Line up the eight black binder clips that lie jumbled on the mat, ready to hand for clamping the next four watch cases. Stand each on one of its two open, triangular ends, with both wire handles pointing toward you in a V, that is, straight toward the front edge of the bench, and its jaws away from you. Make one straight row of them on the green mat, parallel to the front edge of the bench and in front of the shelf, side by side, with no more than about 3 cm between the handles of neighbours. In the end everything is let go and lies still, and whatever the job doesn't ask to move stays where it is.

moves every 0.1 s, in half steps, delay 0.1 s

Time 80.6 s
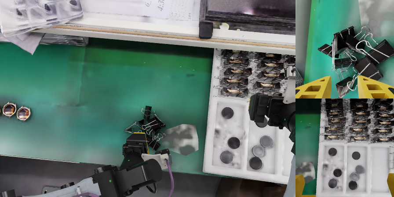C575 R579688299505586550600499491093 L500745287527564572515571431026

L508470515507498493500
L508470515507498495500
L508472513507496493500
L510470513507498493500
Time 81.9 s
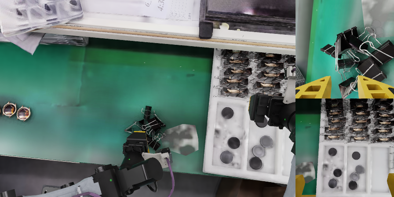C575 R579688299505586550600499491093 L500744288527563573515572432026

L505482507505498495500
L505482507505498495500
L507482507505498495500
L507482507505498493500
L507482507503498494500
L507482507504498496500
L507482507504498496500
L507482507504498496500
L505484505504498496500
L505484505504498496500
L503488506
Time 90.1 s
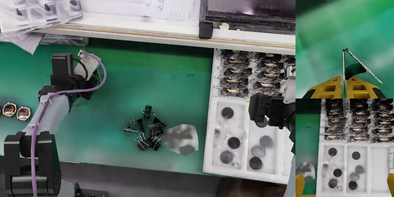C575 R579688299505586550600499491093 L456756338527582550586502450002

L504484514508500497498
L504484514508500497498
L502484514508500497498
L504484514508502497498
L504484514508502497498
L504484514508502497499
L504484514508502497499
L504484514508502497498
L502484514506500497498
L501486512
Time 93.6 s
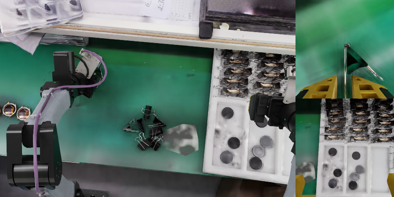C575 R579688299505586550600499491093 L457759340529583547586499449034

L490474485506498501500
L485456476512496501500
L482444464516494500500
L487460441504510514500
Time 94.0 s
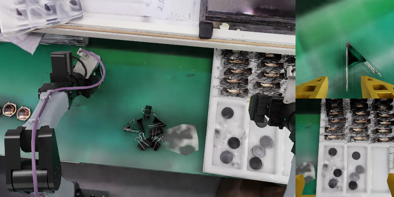C575 R579688299505586550600499491093 L455754339528581552587502451034

L496484428489526525500
L519496407476542537500
L535498389471550546500
L558478376474556549500
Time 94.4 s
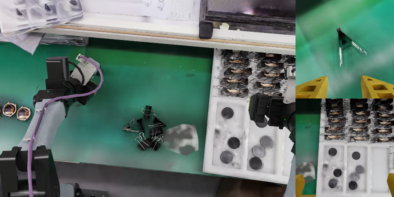C575 R579688299505586550600499491093 L457751330526586545579508439034

L568464371478558551500
L571464365478556553500
L566468361476552555500
L563474364477552559500
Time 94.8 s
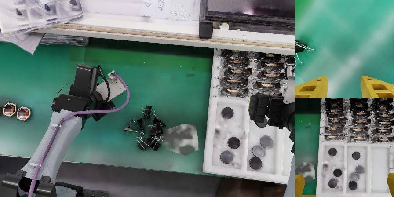C575 R579688299505586550600499491093 L474744314521592532553517417034

L555474367479552561500
L550476375481554561500
L543480382483556560500
L529496404483554558500
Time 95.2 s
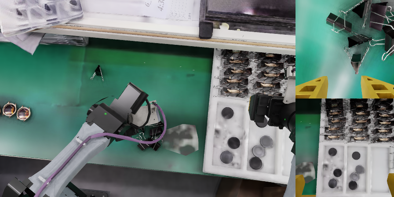C575 R579688299505586550600499491093 L493738296511597522516520403034

L517508422482552556500
L492530453484532550500
L481548476485518542500
L468540488490508533500
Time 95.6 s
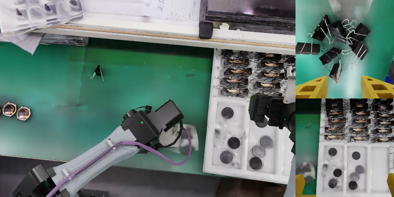C575 R579688299505586550600499491093 L501741288498599513494513401034

L467522490493508527500
L467504492498508520500
L469500492498506518500
L469500492498506518500
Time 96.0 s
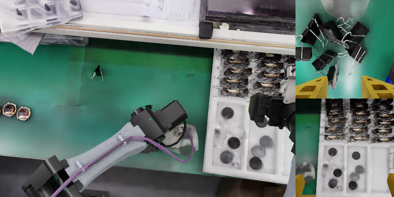C575 R579688299505586550600499491093 L500744288495599511494511401034

L469500492498506518500
L469500490498506518500
L469502490498506518500
L469502490498506518500
L469500490498506518500
L469500490498506518500
L469502490498506518500
L469502490498506518500
L467502490498506518500
L467502490498506518500
L469502490498506518500
L469502490498506518500
L469502490498506518500
L469500490498506518500
L467500490498506518500
L471502489498506516500
L473502491498506516500
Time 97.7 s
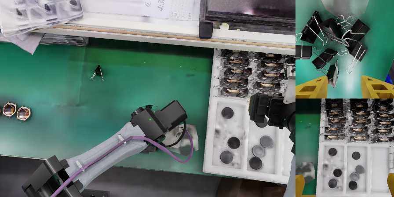C575 R579688299505586550600499491093 L500744288493599511493511401034

L475502491498506514500
L475502491498504514500
L475502489498504514500
L471526489492502519500
L462570484479496529500
L456592481474494533500
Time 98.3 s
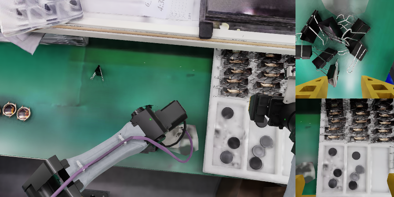C575 R579688299505586550600499491093 L499746288490599510492509401034

L459574481479496529500
L464540484488498518500
L475512489495498509500
L477508489495498509500
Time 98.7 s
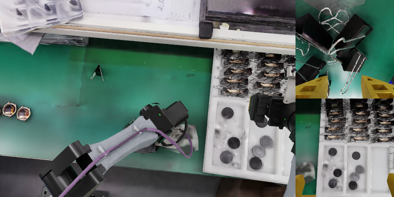C575 R579688299505586550600499491093 L497754288482598503493501400034

L474508487495498509500
L474506485495500509500
L474508485493500509500
L474508485493500511500
L474508485493498511500
L474506485493498511500
L474506485493500511500
L474506485493500511500
L474506485493500511500
L474506485493498511500
L474508485493498511500
L474506485493500509500
L474506485493500509500
L474506485493500509500
L474506485493500511500
L474506485493500509500
L474506485493500509500
L476506485493500509500
L476506485495500509500
L476506485493500509500
L476506485493500509500
L476506485495500509500
L476506485495500509500
L491482491502502500500
L514436500514504484500
L525412505521506475500
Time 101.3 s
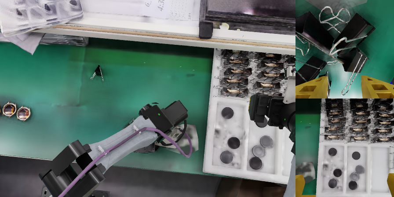C575 R579688299505586550600499491093 L497754288482598503493502400034

L521418506520504478500
L510446499513504486500
L497480490
L493492489
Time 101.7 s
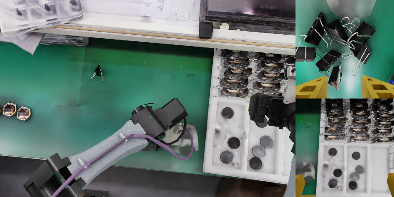C575 R579688299505586550600499491093 L500745290494599512494512401034

L493492489
L493492489
L492492487
L493492489
L493494489
L491492491
L491492491
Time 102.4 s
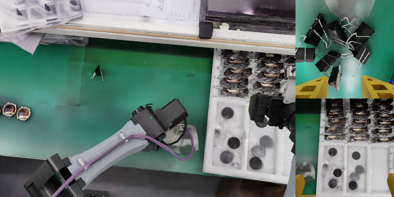C575 R579688299505586550600499491093 L500745290494599512493512401034

L491492491
L491492491
L491492491
L493494491
L493494495
L494498497
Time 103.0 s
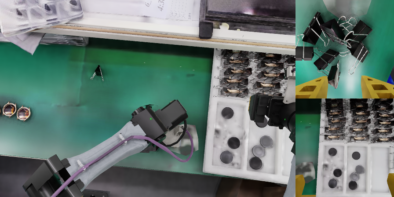C575 R579688299505586550600499491093 L500744289494599512493512401034

L494500499
L496502498
L496502498
L496502498
L496502498
L496502500
L496502498
L496502498
hold
L485528494491498511500
L463574480479498527500
L450596472472496535500
L457584477475496531500
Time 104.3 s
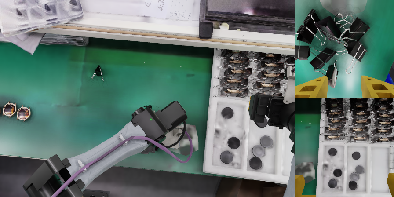C575 R579688299505586550600499491093 L497749286486599506492505400034

L475548489486498520500
L490518499495498507500
L492514501497498506500
L492514501496498504500
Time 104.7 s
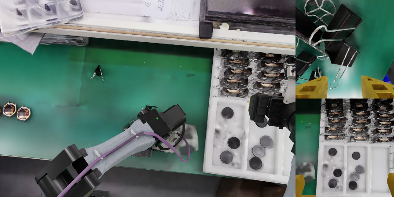C575 R579688299505586550600499491093 L495754285480598502492500400034

L492514501496498504500
L492514501496498504500
L492514501496498504500
L492514501496498504500
L492514501496498504500
L494512501496498504500
L496510500
L498506500
hold
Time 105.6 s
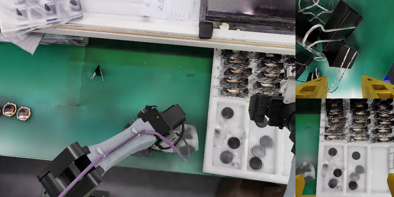C575 R579688299505586550600499491093 L494755285478598500492499400034

hold
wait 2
L502500502500500500465
L502500502500500500465
L502500502500500500486
